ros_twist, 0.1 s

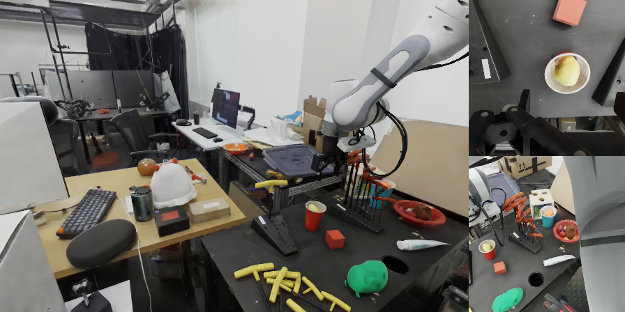R 605 -157 234, 2 -2 -100, 27 96 -1, 87. Camera 251 600 611, 71 -61 -36, -65 -76 1

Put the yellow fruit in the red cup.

twist: {linear: {x: 0.000, y: 0.000, z: 0.000}, angular: {x: 0.00, y: 0.00, z: -0.02}}
gripper: {position: 0.087}
